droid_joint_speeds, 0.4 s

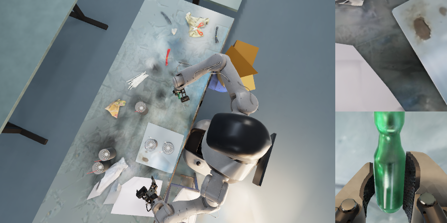R joints 14 -45 -50 -85 -92 -42 -13, 396 -289 53, -5 12 -99, 71 70 5, 24. L joints 103 -68 -136 -114 34 -49 -65, 352 446 243, 75 -30 -59, -39 -92 -3, 121. Camera 319 90 1424, 7 -14 -99, -92 -39 -1

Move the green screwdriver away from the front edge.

[-0.14, -0.12, 0.16, 0.34, 0.46, 0.07, 0.24, 0.93, 0.00, 0.00, 0.00, 0.00, 0.00, 0.00, 0.00, 0.00]
